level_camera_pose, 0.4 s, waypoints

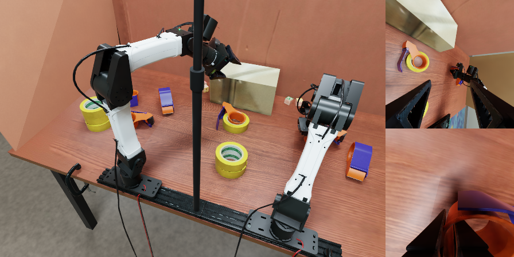R 470 697 727, 6 97 26, 100 -3 -9, 12. L 135 421 790, 74 58 34, 64 -76 -10, 69. Camera 733, 0 67 74, 100 0 0
R617674432506597526600497491012 L534605448574558534564424490069

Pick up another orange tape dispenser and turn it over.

R607641443499586551585527456000 L543608448580535548541409497070
